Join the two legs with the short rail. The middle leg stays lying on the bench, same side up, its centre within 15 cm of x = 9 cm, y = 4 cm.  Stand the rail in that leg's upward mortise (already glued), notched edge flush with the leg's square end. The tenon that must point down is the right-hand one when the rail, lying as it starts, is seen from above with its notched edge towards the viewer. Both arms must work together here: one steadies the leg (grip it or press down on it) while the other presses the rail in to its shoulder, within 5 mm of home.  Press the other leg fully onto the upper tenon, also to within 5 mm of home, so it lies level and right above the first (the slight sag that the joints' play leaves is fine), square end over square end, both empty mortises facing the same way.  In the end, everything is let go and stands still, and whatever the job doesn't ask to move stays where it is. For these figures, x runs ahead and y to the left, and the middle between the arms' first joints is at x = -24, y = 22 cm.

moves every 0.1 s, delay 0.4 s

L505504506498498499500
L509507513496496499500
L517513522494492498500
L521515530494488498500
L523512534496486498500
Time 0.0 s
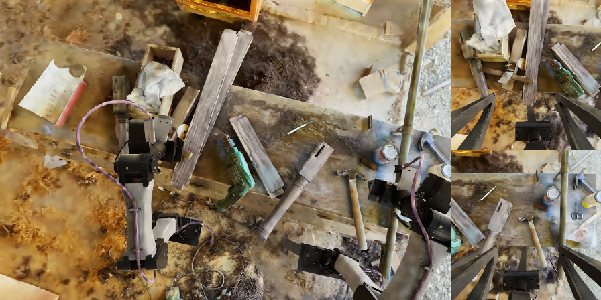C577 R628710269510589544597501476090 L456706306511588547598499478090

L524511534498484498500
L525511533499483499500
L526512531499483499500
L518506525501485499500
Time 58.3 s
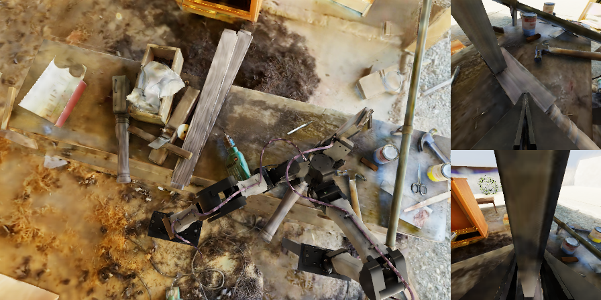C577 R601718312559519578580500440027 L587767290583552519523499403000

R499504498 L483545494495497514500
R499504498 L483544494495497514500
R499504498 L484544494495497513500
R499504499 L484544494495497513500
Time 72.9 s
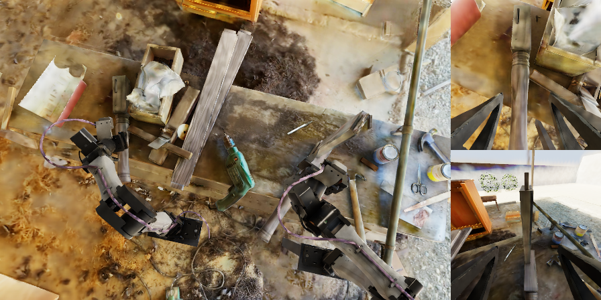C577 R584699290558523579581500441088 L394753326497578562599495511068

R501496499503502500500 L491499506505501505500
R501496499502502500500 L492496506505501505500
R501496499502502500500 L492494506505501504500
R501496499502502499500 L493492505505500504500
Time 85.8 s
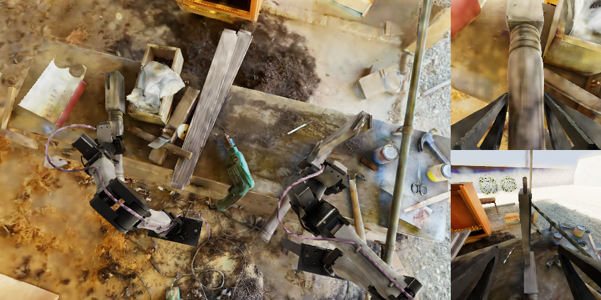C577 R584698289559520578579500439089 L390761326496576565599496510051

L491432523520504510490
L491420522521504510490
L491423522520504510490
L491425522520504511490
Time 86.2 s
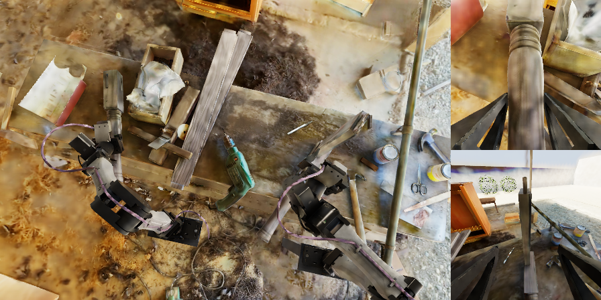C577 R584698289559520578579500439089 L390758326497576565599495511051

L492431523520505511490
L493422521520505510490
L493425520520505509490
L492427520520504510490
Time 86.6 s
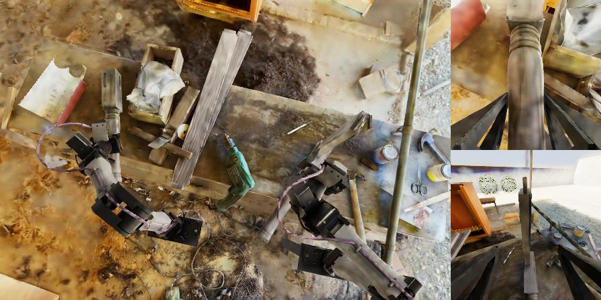C577 R584698289559520578579500439089 L389753326496575566599495511051

L493419519521504511490
L494423520520504510490
L495427520520505510490
L495417519521505510490
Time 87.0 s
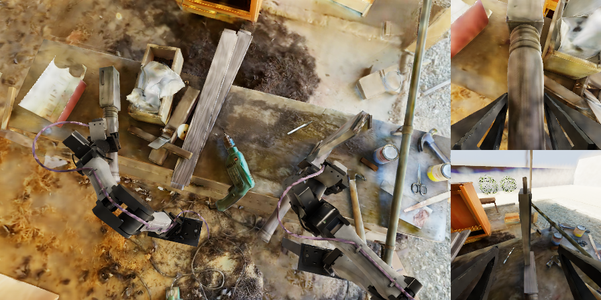C577 R584698289559520578579500439089 L389750326497575566599495511051

L495422518520505510490
L495426518520504510490
L496416517521504511490
L497421517520505510490
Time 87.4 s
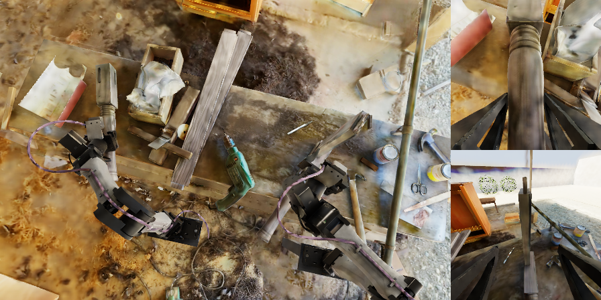C577 R584698289559520578579500439089 L389746326496574567599494512051

L497425517520505510490
L497431518520505511490
L498423515520505510490
L498425516519505510490
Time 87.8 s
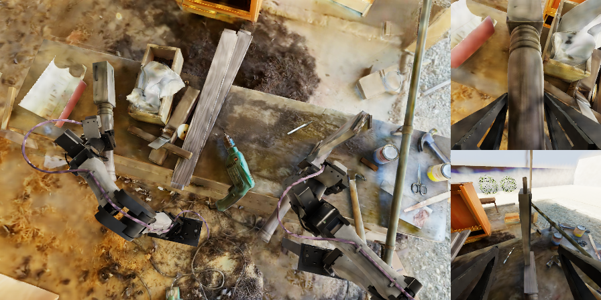C577 R584698289559520578579500439089 L388741325496574567599494512051

L497426516520505511490
R500498500501500501500 L501416515521505512490
L502422514521505511490
L501425515520505511490
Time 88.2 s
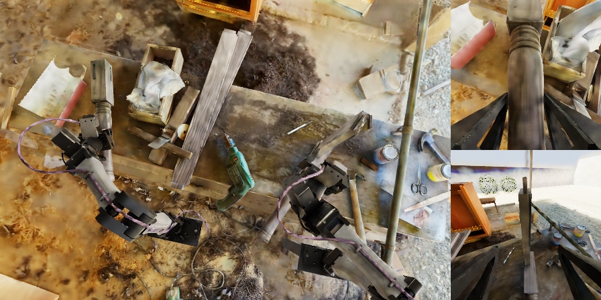C577 R584698289559520578579500439089 L388737325497573568599493512051

L500430516521505511490
R499497499501500502500 L503421514521506511490
R499497499 L503423514520506511490
R499497500 L502424514520505512490
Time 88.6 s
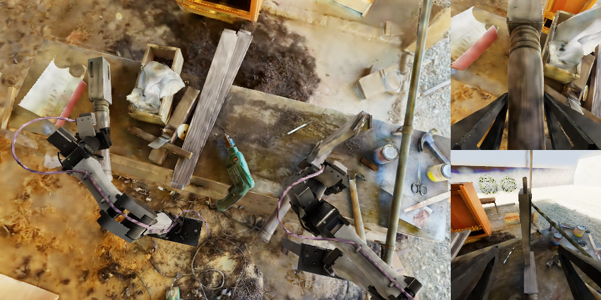C577 R584698289559520578579500439089 L388733325497573568599493513051

L501428515521505512490
R500500499500499501500 L503424513521506512490
L503427514520506511490
L502429514520506512490
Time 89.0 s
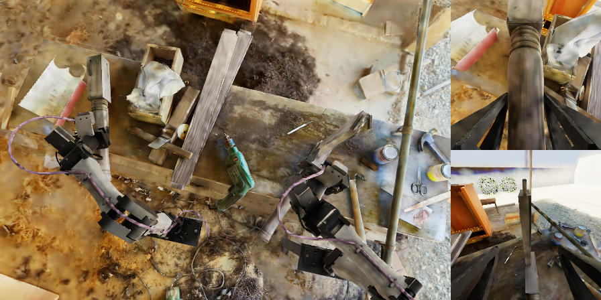C577 R584697289559520578579502439089 L389729325497572569599492512051

R498496498501499504500 L512422512522507514490
R498496498501499504500 L512425511521507514490
R498496498501499504500 L511428512521507513490
R498494497501498505500 L518423511522508515490
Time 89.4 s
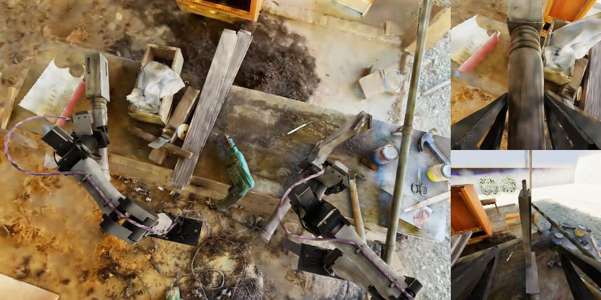C577 R584697289559520578579503439089 L389726325497572570599493512051

R498496497500498504500 L516430513521508513490
R498493497501498505500 L521427511521509514490
R497489496503498508500 L531425510522511516490
R498491496502498507500 L527431510521510515490
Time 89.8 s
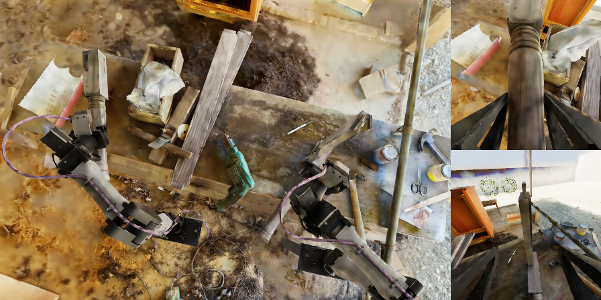C577 R584695289558521579579506439089 L390721324495570572599495512051

R497488495503498509500 L535431508522512517490
R497487494503498510500 L539433506521513518490
R497489494503498508500 L533441507520511516490
R497488494503498509500 L535438507521512518490
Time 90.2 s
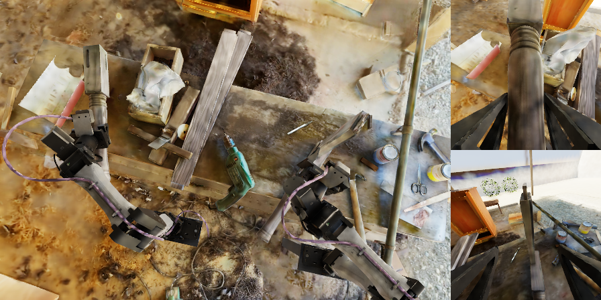C577 R583694289556522580580510441089 L395715323495567574600498509051

R497488494503497510500 L536436506522511519490
R496485494504497512500 L541434504522511520490
R497488494503497509500 L532436505522510519490
R497488494503497509500 L532434504523510519490
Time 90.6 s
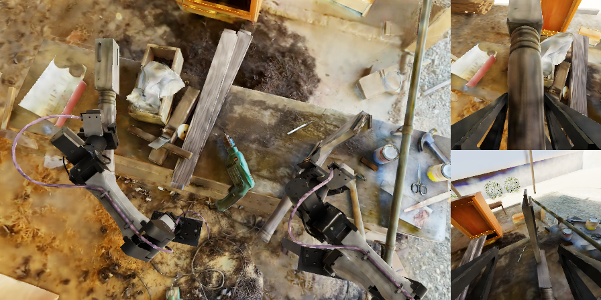C577 R581690288553523581579520442089 L405709322497562578600504501051

R497488494502497510500 L532435503523509519490
R496485494503497512500 L537436502522509520490
R497488494503498510500 L531439503522507518490
R497490494502498509500 L531437502523508518490
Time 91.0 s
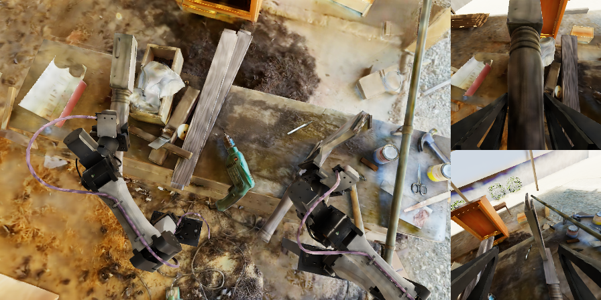C577 R580685287549524584578530446089 L418702321500558582599512491051

R496490494502497509500 L531436500523507517490
R495486494503497511500 L533435500524506518490
R496490495502497509500 L527438500523505516490
R497490494502497509500 L529435499524505515490
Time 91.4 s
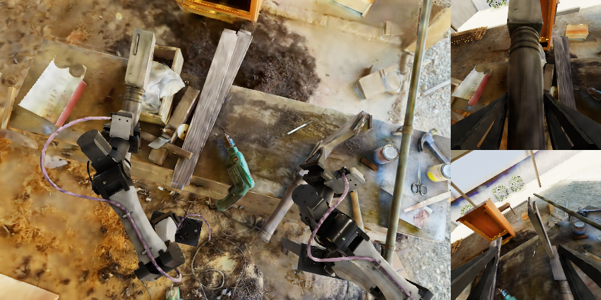C577 R578681286545525586576540448089 L428698319503554584596521483051

R496489494503497510500 L529433498525504515490
R495486493504497511500 L532430498526504516490
R497487494503498509500 L525431498526503513490
R498488494503498509500 L525425497528503512490
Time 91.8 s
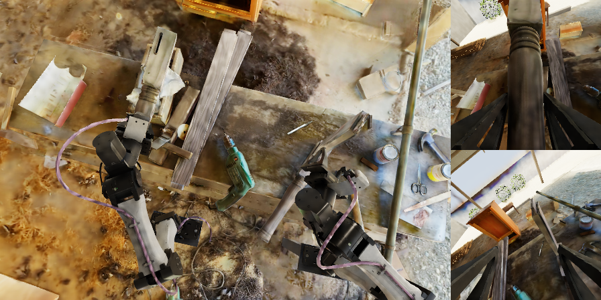C577 R577677285541526587573549452089 L439693318506551586592530475051

R499493496501498506500 L512426499528499509490
R499497497500498504500 L502427500528496507490
R500500497 L496427501528496504490
R500501497 L494427501528496502490
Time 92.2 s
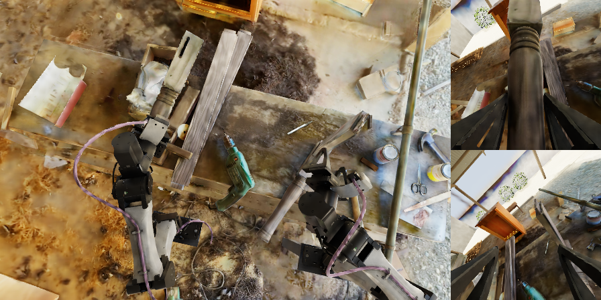C577 R575673284537526589568558455089 L450692316510551585586539466051

R500500497 L495426502528496502490
R500500497 L496426502529497501490
R501500497 L496425502529497501490
R501500498 L497425502529497501490
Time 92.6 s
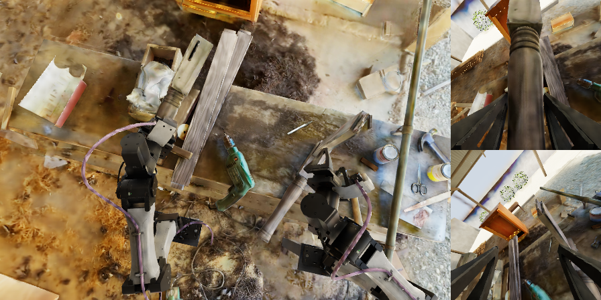C577 R575671284535526590566561457089 L453692316509552585582544464051

R501500498 L497425502529497501490
R501500498 L497426502529497501490
R501500498 L497425502529497501490
R501500498 L497425502529497501490
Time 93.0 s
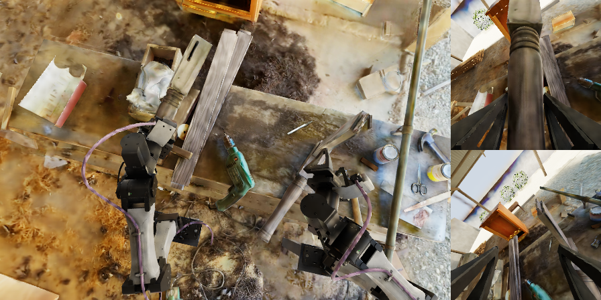C577 R575672284535526590566561457089 L453692316508553585583544465051

R501500498 L497425502529498501490
R500500500 L500500500500500500490
R500500500
L500496501
L499482506508500500490
L499465511516499500490
L499457515520499500490
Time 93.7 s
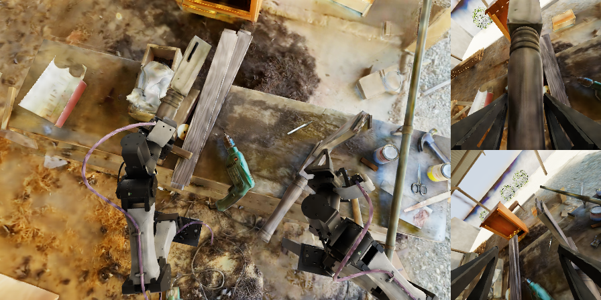C577 R575672283534527590566561457089 L453695315508556583582543463051

L499456516521499500490
L499456516521499500490
L499456516521499500490
L500456516521499500490
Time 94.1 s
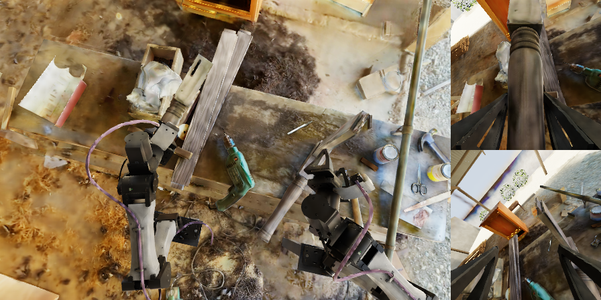C577 R575672283534527590566561457089 L453703311508567574582537457051

L500456516521499500490
L499456516520499500490
L499457515520499500490
L499458515519499500490
L500458515520499500490
L499458515519499500490
L499458515519499500490
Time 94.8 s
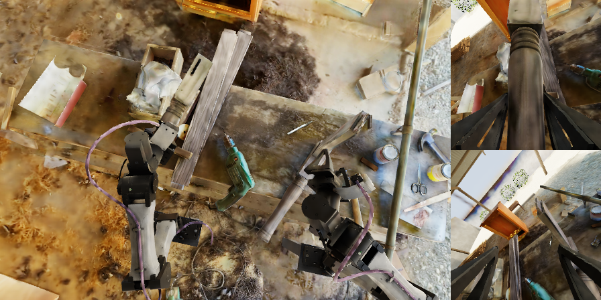C577 R575671283534527590566561457089 L453703312508566575582538457051

L499458515520499500490
L500458515520499500490
L499458515519499500490
L499469512514499500490
L500490504505500500490
L500500500500500500490
hold
L500494505503500500490
L499488510507500500490
L499484513509500500490
L499482514511500501490
L499482514511500501490
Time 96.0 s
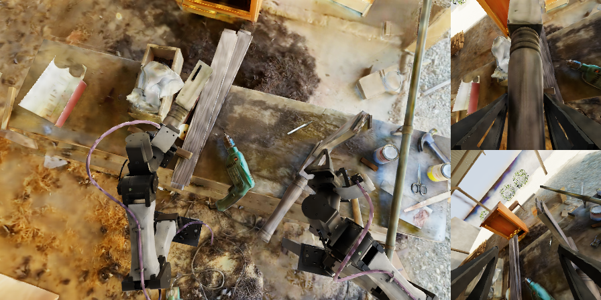C577 R575671283534527590566561457089 L453706309509571570582534455051

L500482514511500501490
L500480514511500501490
L500479515511500501490
L499479515511500500490
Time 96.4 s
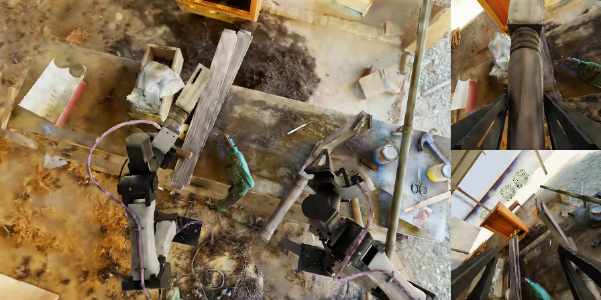C577 R575671283534527590566561457089 L453707308509573568582533454051

L500479515511500500490
L500479515511500501490
L500479514511500501490
L500479515511500501490
L500479515511500500490
L500479514511500501490
L500479514511500501490
L500479515511500500490
L500479515511500500490
L500479515511500501490
L500479514511500501490
L500479515511500501490
R500499500 L502477514512501501490
R499498499501500502500 L505474514513501502490
R498495499502499504500 L513468512515503503490
R498492498502499505500 L520461511517504504490
R496488497503498508500 L528451510520506505490
R495486496504498510500 L530442508524505505490
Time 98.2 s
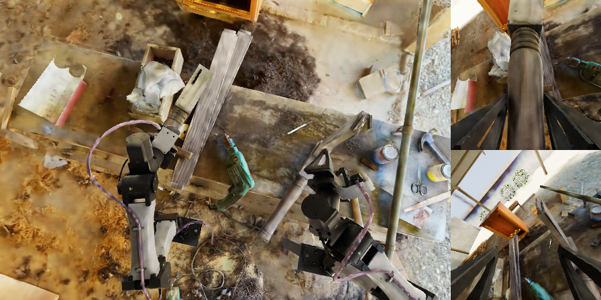C577 R575671283534527590566562457089 L453707308508573568582533454051

R493487495504497510500 L530432507527504505490
R492489495503497510500 L529427507529503504490
R491489495503496510500 L527425508529501504490
R492488496503496510500 L526426508529500503490
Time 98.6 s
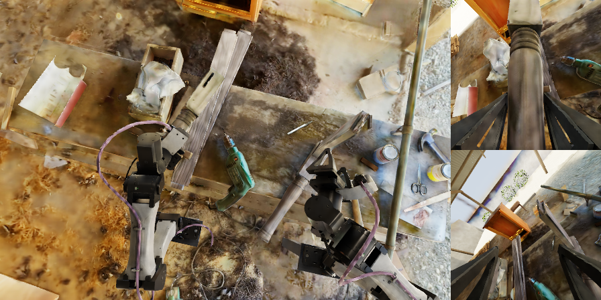C577 R575668283533526591563566459089 L460707307511573568576538447051

R492489496503496510500 L525427508528499502490
R491488496503496510500 L525429509527498501490
R491488495504496510500 L525431511526498500490
R491489496504497510500 L524431510526497500490
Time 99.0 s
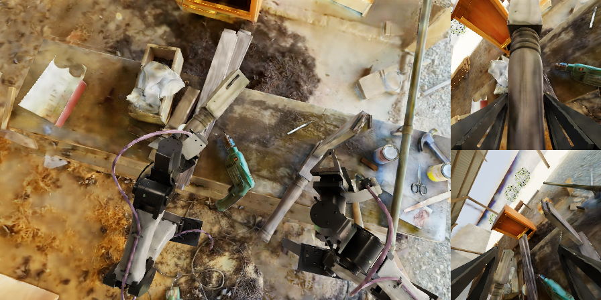C577 R573664282528524593556574463089 L473698305515566574564550442051

R491489496504497510500 L524431509526497499490
R491486496504497511500 L524429508527497499490
R491485496504496512500 L524430506527498498490
R491486496504496511500 L524431504527497497490
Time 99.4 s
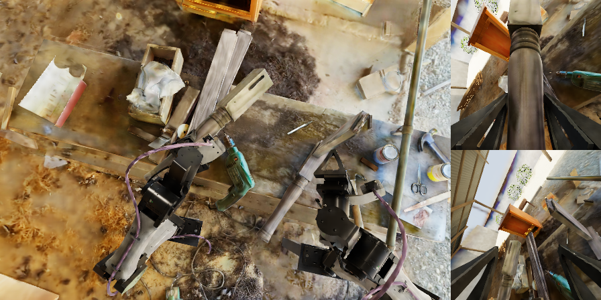C577 R572659281524523594550580468089 L485688303520558579553562442051

R491488496504496511500 L525435501528497495490
R490487496504496511500 L526437498528497493490
R490486496504496511500 L526439495528497492490
R490484496505496512500 L525441494527497491490
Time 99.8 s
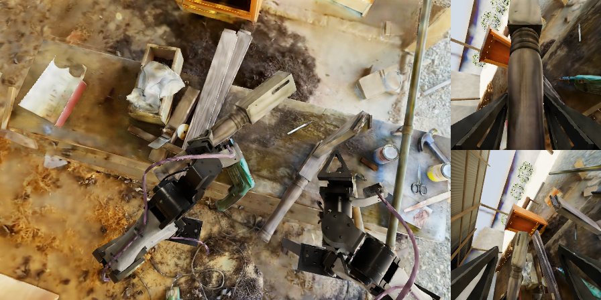C577 R570655279520521596542587472089 L496680301524551583539573444051

R491486497504496511500 L525444494526496490490
R491488497504497510500 L525448493525496490490
R492490498504497508500 L526452493524496490490
R492493498503497507500 L524455493521495490490
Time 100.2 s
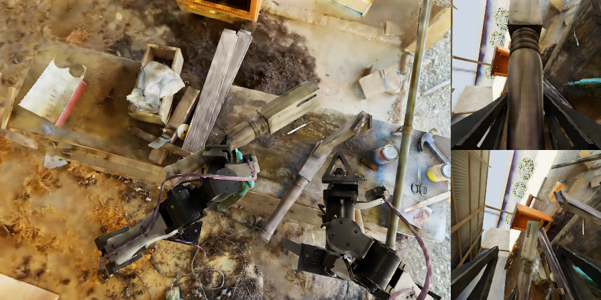C577 R569651278516519597534591477089 L508675296531542585524583450051

R494495499502498505500 L515458497518493488490
R495497499501498504500 L510458499515492486490
R495497500501498503500 L505458500514492485490
R495498500 L504458500513491484490
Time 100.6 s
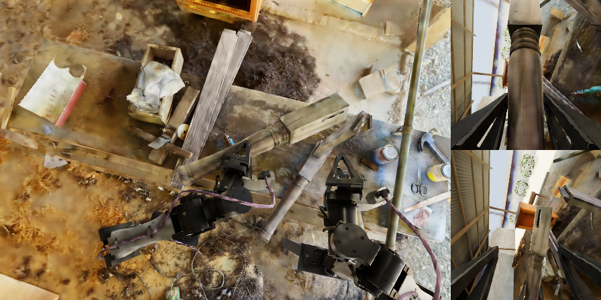C577 R567647277513517598527594480089 L519670290540530587513592462051

R495499500 L503460499511492483490
R495499500 L501463500509492482490
R495499500 L499466501508492482490
R495499500 L498467502507492483490
